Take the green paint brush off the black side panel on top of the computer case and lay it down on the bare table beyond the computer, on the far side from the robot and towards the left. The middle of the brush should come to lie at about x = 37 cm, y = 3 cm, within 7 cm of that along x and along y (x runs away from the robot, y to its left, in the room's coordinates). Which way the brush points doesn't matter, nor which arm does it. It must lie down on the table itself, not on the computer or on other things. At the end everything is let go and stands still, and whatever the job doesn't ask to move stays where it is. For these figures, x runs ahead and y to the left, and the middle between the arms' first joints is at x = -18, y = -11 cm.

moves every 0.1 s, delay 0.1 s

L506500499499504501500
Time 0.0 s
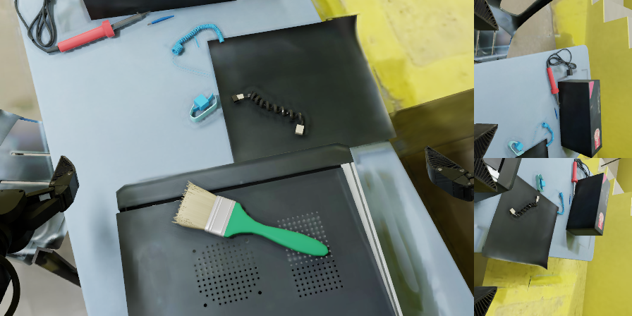C567 R571658332460557571587499550108e597646211 L432661320493560580600501508108e432650201

L512500497498508502500
L524498495496515505500
L533498493494521507500e456476506
L540497492494526509500e447467511
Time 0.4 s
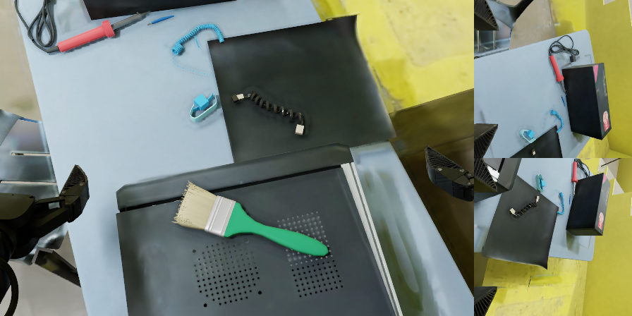C567 R571658332460557571587499550108e597646211 L436661319500562578600504497108e427648202

L537499491493527510500
L543499491492528510500
L543497492493529510500e461458535
L544497491493529510500e464453538
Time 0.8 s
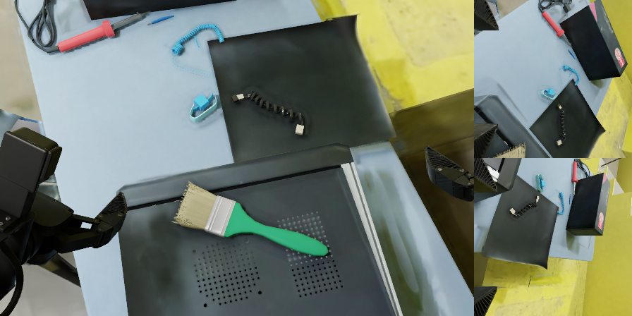C567 R571658332460557571587499550108e597646211 L456661314523572566588514454108e408634212

L539500491493528511500
L542500491493529510500
L540500491493528510500
L540500491493528510500
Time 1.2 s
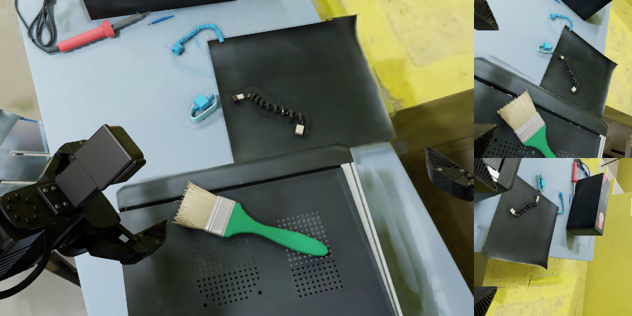C567 R571658332460557571587499550108e597646211 L471661309535580548563517424108e400619227

L542500492494529510500e504453552
L540502492494528510500e511451552
L537504492494528511500
L538507492494528511500
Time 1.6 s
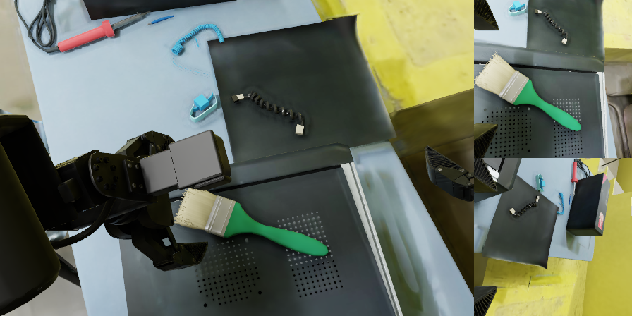C567 R571658332460557571587499550108e597646211 L489661304540589524526514404108e402602246

L538509492493528511500
L533512493493526510500
L529515495495524509500
L518515497496517507500
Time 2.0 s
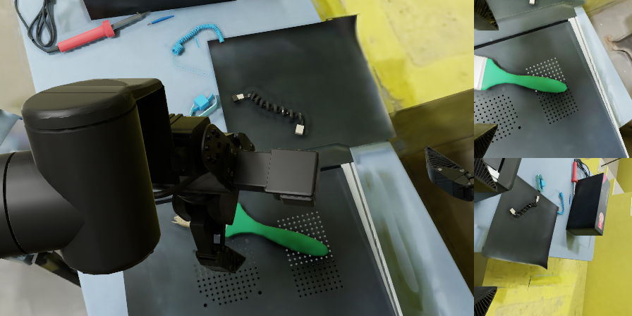C567 R571658332460557571587499550108e597646211 L505664300532595500484506401108e415589264

L510513498497511505500
L503507501499504503500
L501503500
hold
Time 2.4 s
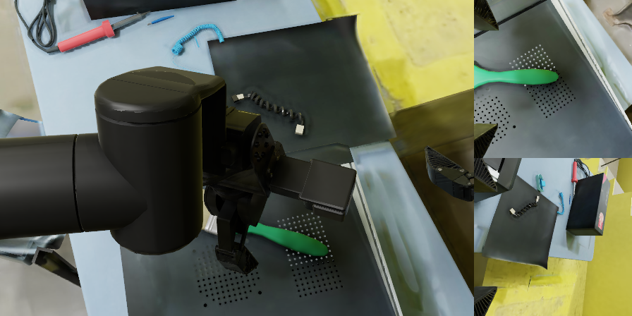C567 R571658332460557571587499550108e597646211 L511669298525597491467500406108e424585270

hold
hold
L499505500500500500482
L499510500500500500482
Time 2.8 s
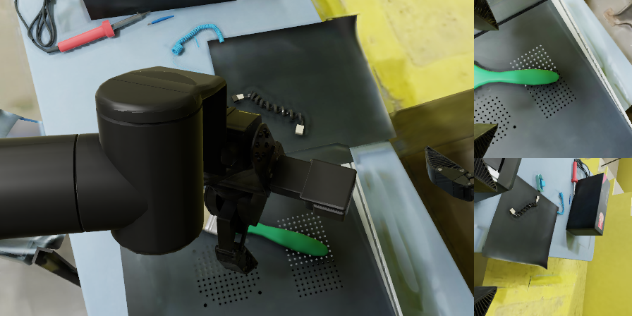C567 R571658332460557571587499550108e597646211 L511669298524597492467500406107e425585270

L499513499500500500463
L499514498500500500471
L500511498499500500460
L500509499499500500471
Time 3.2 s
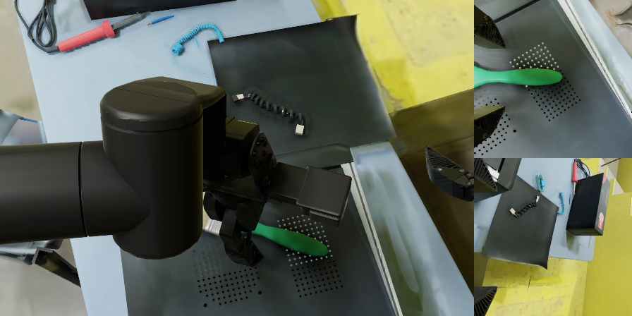C567 R571658332460557571587499550108e597646211 L510673298524597492467500406070e425587270

L500505500500501500460
L500502499500501500460
L500500500500500500460
L500500500500500500472
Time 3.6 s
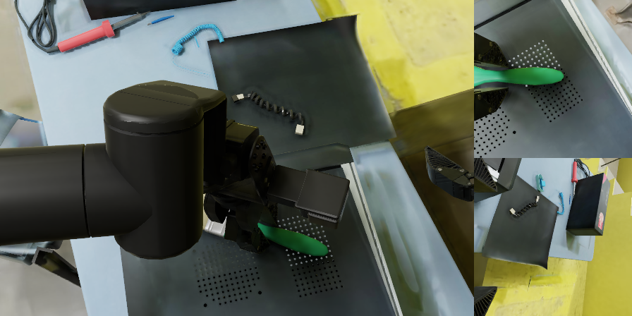C567 R571658332460557571587499550108e597646211 L510675298524597491466500406024e425588270

L500500499500500500482
L500500499500500500482
L500500500500500500482
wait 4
L500492500
L499483501
L488471511500497499490
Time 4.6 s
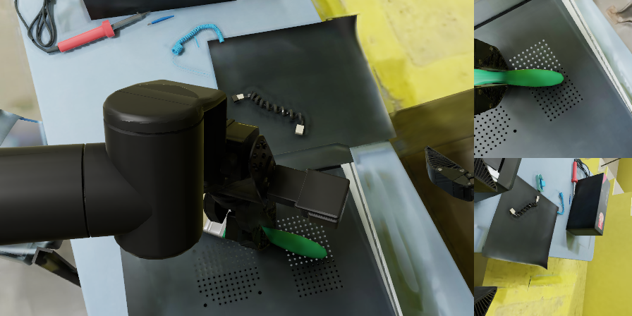C567 R571658332460557571587499550108e597646211 L510674298524597491467500406020e425588270

L475465522500495499490
L460474535501486500490
L451486542501479500490
L447495544501474500490
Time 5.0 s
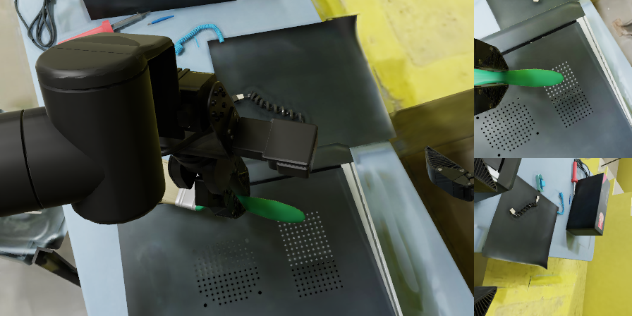C567 R571658332460557571587499550108e597646211 L502664305525597493475499403020e419582267

L447498544501472499490
L448499542500472499490
L447499543500471500490
L449504543500471500490
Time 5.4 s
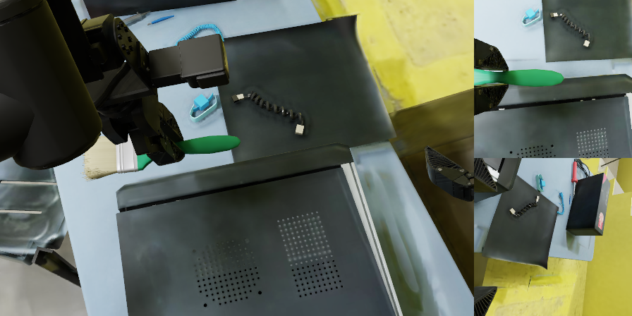C567 R571658332460557571587499550108e597646211 L478663326525597505518500402020e413584263

L449510542500471499490
L455528536500471499490
L462541531500471499490
L477557517499472498490
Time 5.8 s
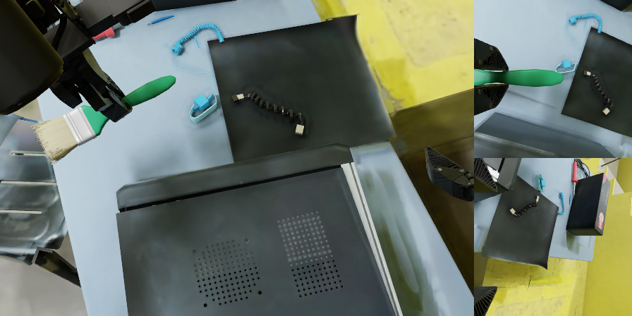C567 R571658332460557571587499550108e597646211 L458670344520597516556502417020e415591263

L487564510499472498490
L498569501498476498490
L503570497498480498490
L505563495498488498490
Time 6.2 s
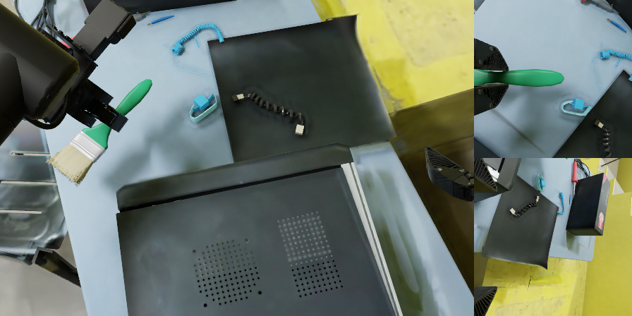C567 R571658332460557571587499550108e597646211 L452694349513597523582502443020e424607264

L504557496499495498490
L501540499
L500529496
L500517498
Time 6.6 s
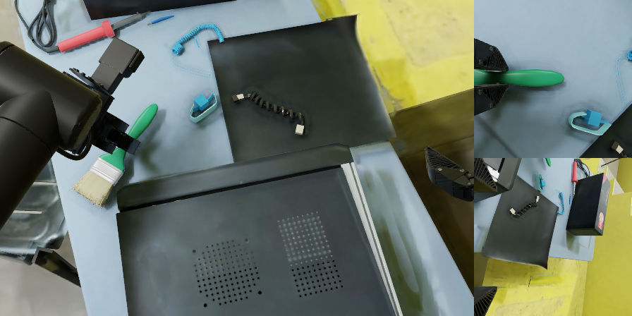C567 R571658332460557571587499550108e597646211 L453713348513596523586500449020e432617264

L500511499
L500506499
L500502499
hold
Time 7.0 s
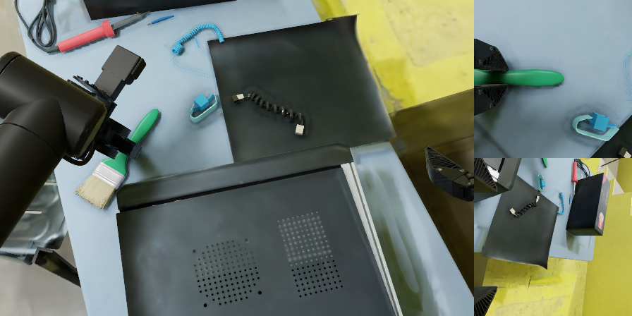C567 R571658332460557571587499550108e597646211 L453718348513597523586500449020e434618264

hold
L500501500500500500520
L500501500500500500520
L500500500500500500517
L501500499500500500507
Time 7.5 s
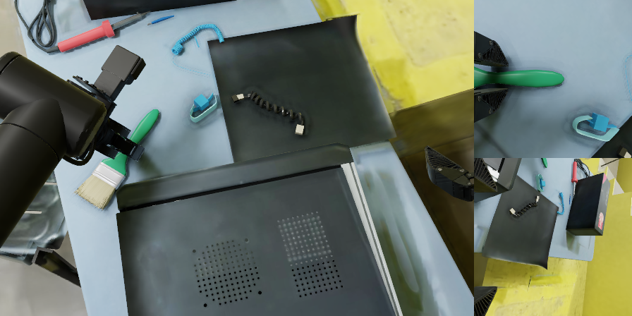C567 R571658332460557571587499550108e597646211 L453718348513597523586500449034e434618264

hold
hold
hold
hold
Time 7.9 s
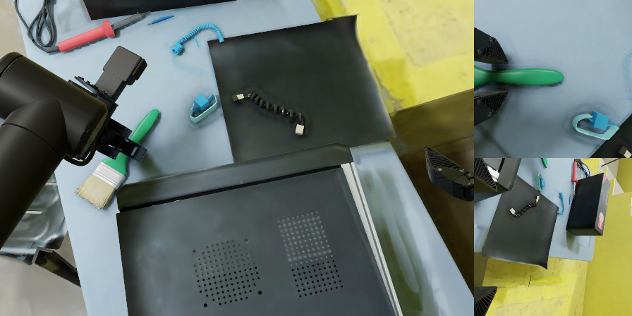C567 R571658332460557571587499550108e597646211 L453718348513597523586501449037e434618264

L500494500500500499521
L500487500500500499521
L499474501500500500520
L500462503500500500510
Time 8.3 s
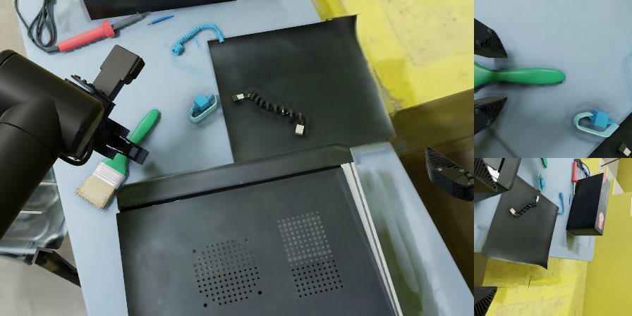C567 R571658332460557571587499550108e597646211 L453715347513597522586500449055e432617263

L501457505501500500509
L500457505501500500506
L501467503501500500507
L500476503501500500505
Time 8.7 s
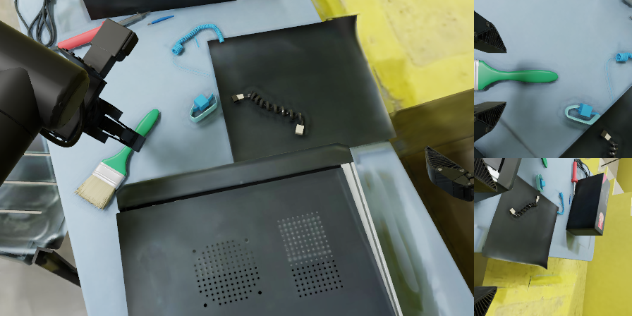C567 R571658332460557571587499550108e597646211 L453700347513597522586500449066e428612264

L501489502
L500496502
hold
hold
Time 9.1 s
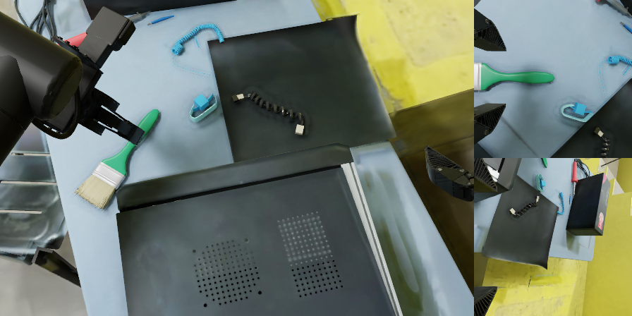C567 R571658332460557571587499550108e597646211 L453696347513597522586500449069e426611264

hold
hold
hold
hold
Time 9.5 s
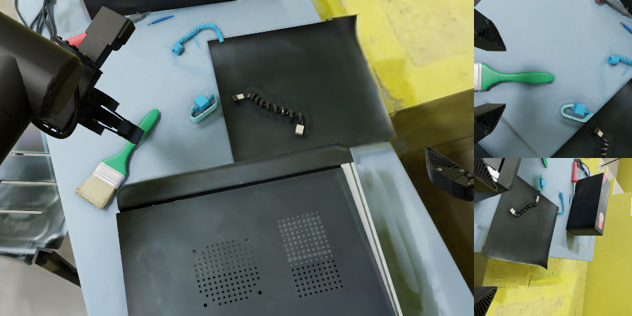C567 R571658332460557571587499550108e597646211 L453696347513597522586500450069e426611264

hold
hold
hold
hold
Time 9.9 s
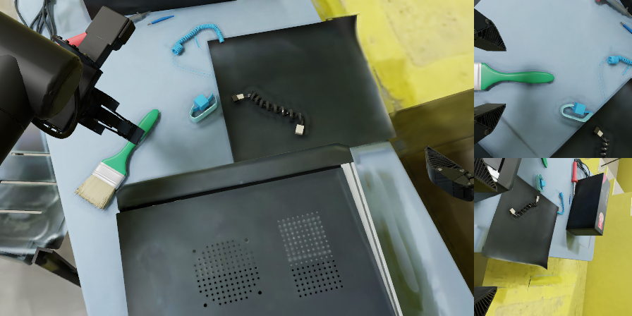C567 R571658332460557571587499550108e597646211 L453696348513597522586500449069e426611264

hold
hold
hold
hold
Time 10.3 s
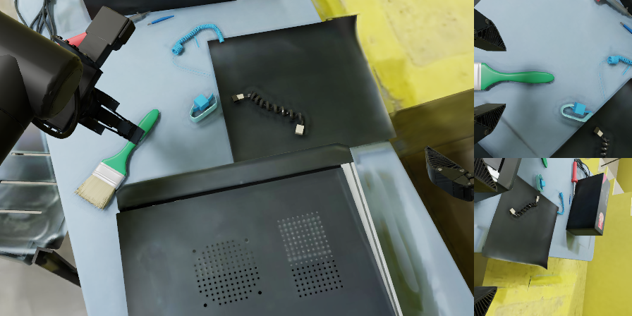C567 R571658332460557571587499550108e597646211 L453696348513597522586500449069e426611264

done
